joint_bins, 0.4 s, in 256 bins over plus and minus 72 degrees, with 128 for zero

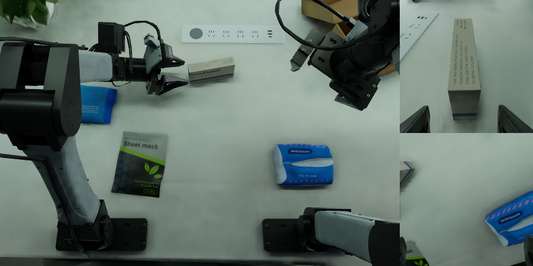R joints -1 82 85 -81 -8 33, 273 -211 225, 21 13 -97, -53 -82 -22, 98. L joints -2 121 62 -3 66 59, 396 61 49, 16 -92 -36, -98 -18 1, 56. Camera 2 2 717, 32 1 -95, 0 -100 -1

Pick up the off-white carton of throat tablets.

128 128 128 128 128 128 255 124 130 126 140 125 119 147
